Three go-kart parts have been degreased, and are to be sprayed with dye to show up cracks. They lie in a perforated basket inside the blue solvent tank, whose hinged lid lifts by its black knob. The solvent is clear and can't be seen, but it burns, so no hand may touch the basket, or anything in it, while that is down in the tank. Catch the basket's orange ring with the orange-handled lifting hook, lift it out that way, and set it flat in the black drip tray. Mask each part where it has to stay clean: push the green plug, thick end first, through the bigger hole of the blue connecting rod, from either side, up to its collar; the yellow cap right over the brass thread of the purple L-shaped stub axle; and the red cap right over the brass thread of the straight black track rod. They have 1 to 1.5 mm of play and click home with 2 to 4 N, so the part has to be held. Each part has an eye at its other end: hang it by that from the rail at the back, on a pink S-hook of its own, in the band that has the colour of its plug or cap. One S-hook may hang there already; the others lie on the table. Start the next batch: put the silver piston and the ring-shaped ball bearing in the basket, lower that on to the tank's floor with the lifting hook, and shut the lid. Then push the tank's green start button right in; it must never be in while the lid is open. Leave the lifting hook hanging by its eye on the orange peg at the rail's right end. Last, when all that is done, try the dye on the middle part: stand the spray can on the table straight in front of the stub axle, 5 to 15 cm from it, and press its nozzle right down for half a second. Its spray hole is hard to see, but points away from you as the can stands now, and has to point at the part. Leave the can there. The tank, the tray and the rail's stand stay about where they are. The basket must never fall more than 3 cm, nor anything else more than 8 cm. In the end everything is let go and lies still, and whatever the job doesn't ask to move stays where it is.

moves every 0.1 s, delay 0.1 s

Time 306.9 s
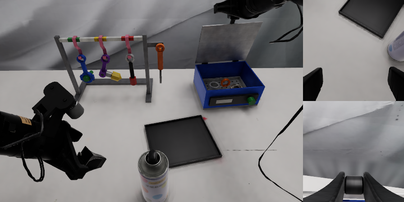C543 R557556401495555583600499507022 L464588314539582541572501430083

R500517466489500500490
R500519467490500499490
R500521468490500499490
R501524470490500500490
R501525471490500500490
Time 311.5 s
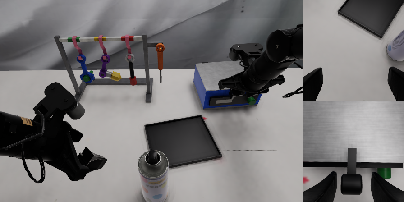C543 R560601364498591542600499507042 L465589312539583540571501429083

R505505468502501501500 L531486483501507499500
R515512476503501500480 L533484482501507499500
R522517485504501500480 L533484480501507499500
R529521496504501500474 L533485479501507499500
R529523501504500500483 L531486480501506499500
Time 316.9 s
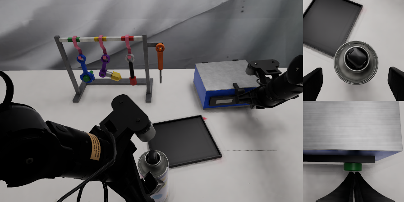C543 R573613365497588548600499508000 L494587301546582534559501419084

R499495506
R500495506
R500495505
R500495506
R500495506
R501495499 L504507502
R502496493 L507513504
R502496493 L507511504
R503496488 L506510504
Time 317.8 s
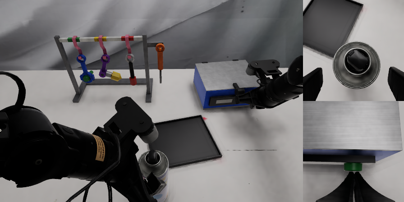C543 R573612365497586550600499508000 L495590302545582534559501419084

R503499483500501500500 L506509503500501499500
R503501480 L506508503
R503505478496501500500 L505507502
R502510475494501500500 L503506502
R502513473493501501500 L503506503
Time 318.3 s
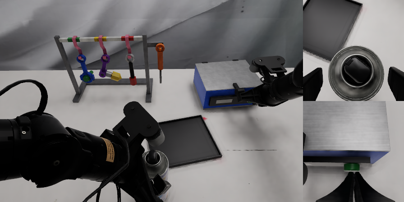C543 R573608364498583556600498507000 L497593303546582534558501418084

R502513472493500501500 L503507503
R502513472493500500500 L504507503
R502513475493500500500 L503505502
R502513479493500501500 L502502501
R502512481492500501500
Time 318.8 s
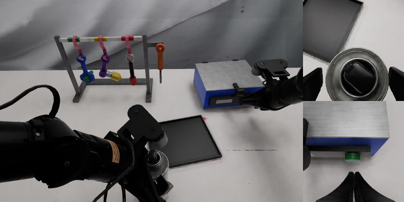C543 R573609361498583556600498506000 L498596304546582534558501419084

R502512481492499500500
R502512481492500501500
R501512481492500501500 L501500500500499499465
R502511483493500501500 L501500500500500500465
R502508488495500500500 L500500500500500500479
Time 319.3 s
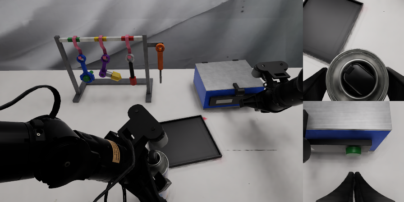C543 R573610359497585553600499507000 L499595304546582534558501419065

R501504494 L499500500500500500489
R500502498 L500501500500500500489
L500501500500500500489
hold
hold
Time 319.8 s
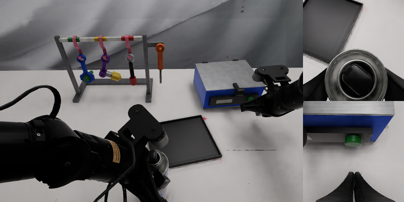C543 R574611356497587550600499507000 L499595304546582534558501418060

hold
hold
L499489501
L498477501
L491474514500499500490
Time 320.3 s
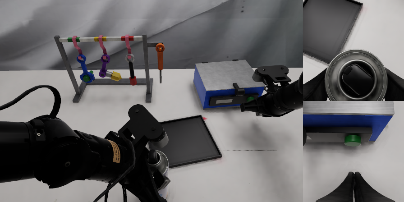C543 R574612356497587550600499507000 L499595304546583533558501418060

L485472527
L486474530503499498490
L486479532503499498490
L483484535503499498490
L481488538503500498490
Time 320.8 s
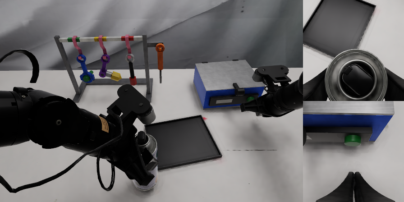C543 R574612356497587550600499507000 L492590314544584533560500420060

L485491531
L486491531
L484491533
L481491538502500499490
L485491531
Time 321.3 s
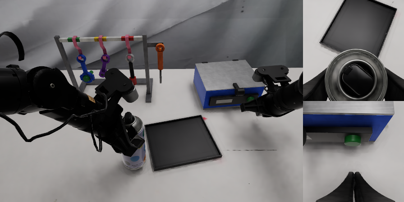C543 R574612356497587550600499507000 L485591326544583534560500420060

L485491530
L483491532
L482491536
L485490529502500499490
L485489530
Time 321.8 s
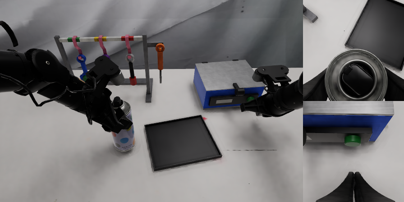C543 R574611356497586550600499507000 L477592340543583535561501421060

L483490532
L481490536501500499490
L484490528
L484489528
L484489528
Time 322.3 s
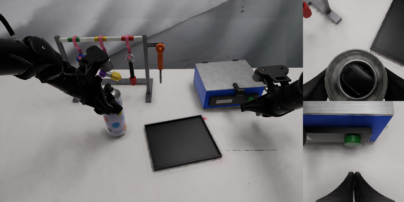C543 R574611356497586550600499507000 L469593354542583536564501423060

L485489528
L486489525
L490488517
L493492512
L494495509
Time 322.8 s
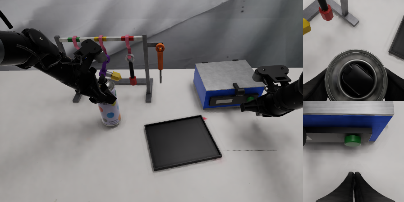C543 R574611356497586550600499507000 L465593363543583535564500423060

L495496508502501500490
L495495508
L497492507
L498495505
L498497503
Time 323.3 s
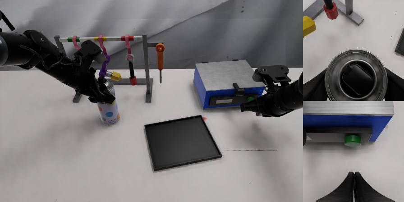C543 R574611356497586550600499507000 L463595365543583535563501422060

L498500503
L498501502
L498501501
L498501500
L498500499
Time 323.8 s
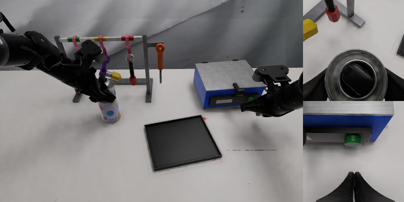C543 R574611356497586550600499507000 L464595366544582537563501422060

L497500499
L497500499
L498501499
L498500499
L498500499
L498500499
L498501499
L498501499
L499501499
L499500499
hold
L499500499499500500518
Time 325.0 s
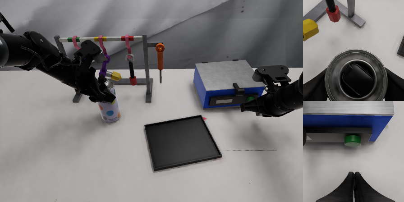C543 R574611356497586550600499507000 L463595366544582537563501422060

L499500499499500500518
L500500499500500500512
L503500498
L503500498
L503498500
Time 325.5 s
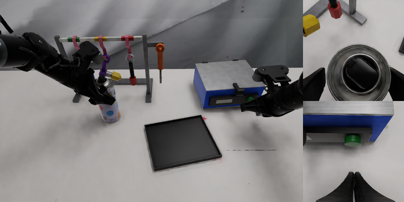C543 R574611356497586550600499507000 L462596366543583536563501423076

L502497501
L502498501
L501498501
L501498501
L501498501
L501498501
L501498501
L501498501
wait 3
L495490496
L489480492
L485469487
L482465483
L485465485496500501494
